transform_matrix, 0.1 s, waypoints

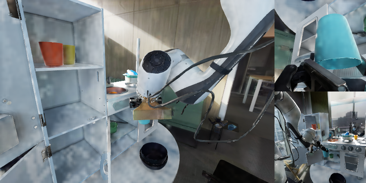R 515 15 403, 55 -46 -70, 62 78 -3, 74. Camera 131 413 643, 71 -65 -27, -67 -75 4
matrix: -0.562 0.620 0.548 0.515 0.417 0.784 -0.459 0.015 -0.714 -0.030 -0.699 0.403; gripper: 0.074

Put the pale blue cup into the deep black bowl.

matrix: -0.522 0.661 0.539 0.523 0.465 0.751 -0.470 -0.007 -0.715 0.005 -0.699 0.356; gripper: 0.034
